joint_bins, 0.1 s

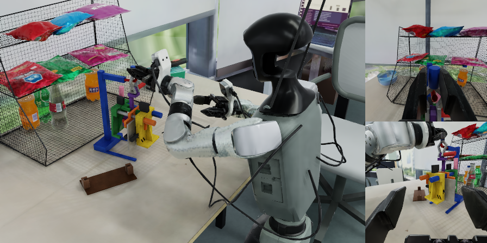R joints -12 -26 -10 1 39 -2 63, 298 -124 152, 55 80 24, 83 -56 -1, 81. L joints -79 19 -49 14 -51 13 67, 442 4 286, 98 11 19, 11 -99 0, 14. Camera -261 819 710, 48 -73 -49, -84 -55 0

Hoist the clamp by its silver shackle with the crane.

128 128 128 128 128 128 128 254 128 126 128 132 129 127 127 0
